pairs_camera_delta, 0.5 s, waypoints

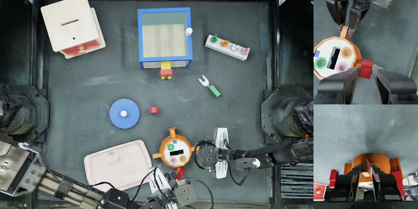R 136 148 818, -65 1 76, -5 100 -5, 13. L 65 228 761, 54 -21 81, 40 92 -3, 19. Camera 870, 0 -5 -100

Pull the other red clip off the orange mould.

R: position x=+1 y=-12 z=+1 rotation rx=-0.1 ry=+0.2 rz=+2.7 grip=-13 | L: position x=-9 y=+28 z=+16 rotation rx=-0.9 ry=+0.4 rz=+0.9 grip=-19
